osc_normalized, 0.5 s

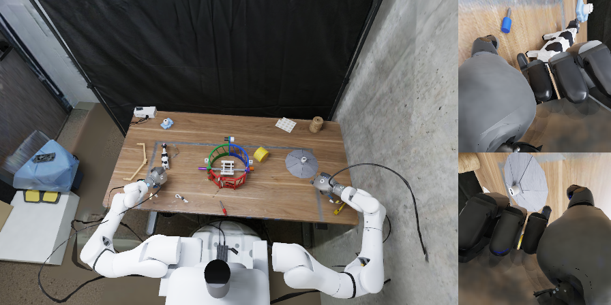R 422 -475 150, 40 -36 -84, -77 -63 -9, 36, tips -75 -140 230, -71 -185 231, -31 -138 134, -12 -143 127, 7 -146 125. L 487 442 40, 53 54 -65, 71 -70 0, 35, tips -54 148 220, -53 193 221, -18 147 127, 0 153 117, 17 159 112. Camera -125 -11 1378, 51 2 -86, 5 -100 1

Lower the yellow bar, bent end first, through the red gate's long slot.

[-0.126, -0.330, -0.104, -0.180, -0.096, 0.103, 0.18, 0.000, 0.000, 0.000, 0.000, 0.000, 0.000, 0.000, 0.000, 0.000, 0.000, 0.000, 0.000, 0.000, 0.000, 0.000, 0.001, 0.002, 0.003, 0.000, 0.000, 0.000, 0.22, 0.000, 0.000, 0.000, 0.000, 0.000, 0.000, 0.000, 0.000, 0.000, 0.000, 0.000, 0.000, 0.000, 0.000, 0.000]
